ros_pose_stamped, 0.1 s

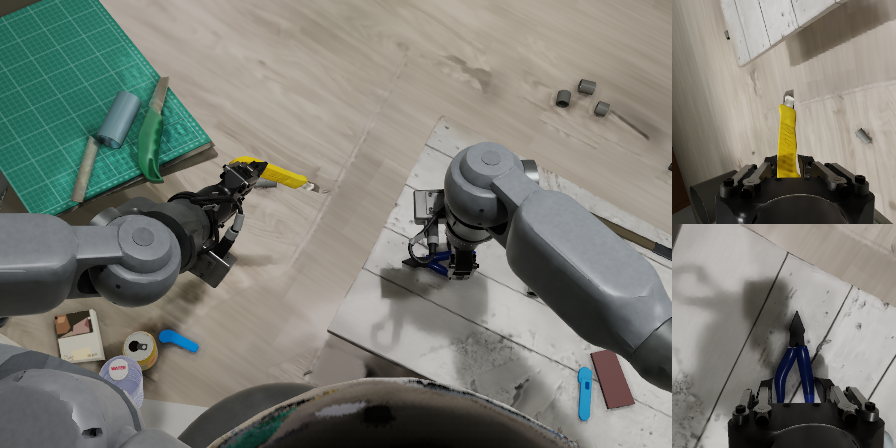R 462 56 14, 1 -2 -100, 84 53 0, 45. L 382 354 158, 76 6 -64, -64 22 -74, 22. Camera 82 35 1029, 31 19 -93, 53 -85 0
right_pose: {position: {x: 0.4616, y: 0.0556, z: 0.0140}, orientation: {x: 0.482, y: 0.876, z: -0.006, w: 0.011}}
right_gripper: {position: 0.0450}
left_pose: {position: {x: 0.3815, y: 0.3537, z: 0.1580}, orientation: {x: -0.577, y: 0.699, z: -0.243, w: 0.346}}
left_gripper: {position: 0.0224}

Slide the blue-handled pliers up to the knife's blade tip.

right_pose: {position: {x: 0.4652, y: 0.0488, z: 0.0123}, orientation: {x: 0.529, y: 0.848, z: -0.004, w: 0.009}}
right_gripper: {position: 0.0059}
left_pose: {position: {x: 0.3827, y: 0.3143, z: 0.1639}, orientation: {x: -0.523, y: 0.741, z: -0.213, w: 0.363}}
left_gripper: {position: 0.0000}
